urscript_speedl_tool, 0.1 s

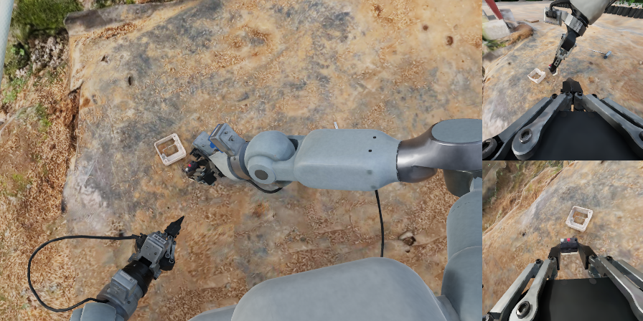R -108 1357 272, -55 83 8, 52 26 81, 33. L -127 1288 149, 47 48 74, 84 0 -54, 0. Camera 1447, 0 98 21, 100 0 0

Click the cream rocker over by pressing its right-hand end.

speedl(in_tool([0.028, 0.005, 0.057, -0.17, 0.29, -1.10]), a=5) # right
rq_move(205) # right
speedl(in_tool([0.000, 0.000, 0.000, 0.00, 0.00, 0.00]), a=5) # left
rq_move(255) # left
